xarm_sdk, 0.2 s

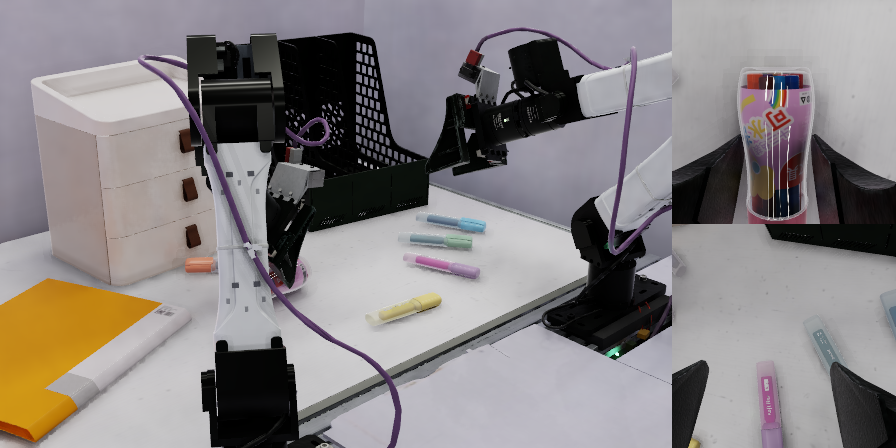R 288 -278 153, 87 30 -39, 19 -94 -30, 82. L 345 5 37, 9 -63 -78, -99 -14 0, 45. Camera -589 723 580, 69 -62 -37, -66 -75 0
right.set_servo_cartesian([288.1, -278.0, 152.8, -142.9, -60.5, -22.1])
right.set_gripper_position(850)
left.set_servo_cartesian([344.6, 5.3, 37.4, 179.8, -39.2, -81.8])
left.set_gripper_position(470)

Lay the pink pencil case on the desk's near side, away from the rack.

right.set_servo_cartesian([288.1, -278.0, 152.9, -142.9, -60.5, -22.1])
left.set_servo_cartesian([344.3, 4.8, 80.2, 180.8, -39.9, -83.1])
left.set_gripper_position(0)
